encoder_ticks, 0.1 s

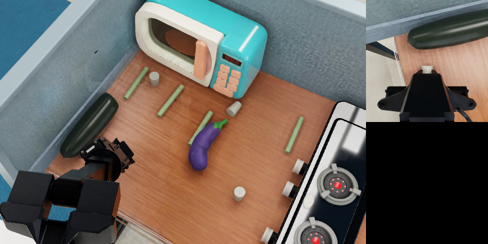R joints 24 11 46 46 23 -92, 231 155 17, 12 39 -91, 96 -27 1, 14. Camera -11 -160 857, 42 25 -87, 51 -86 0
2319,2173,2569,2569,2313,1002,14

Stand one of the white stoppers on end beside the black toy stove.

2313,2125,2546,2371,2370,1189,9
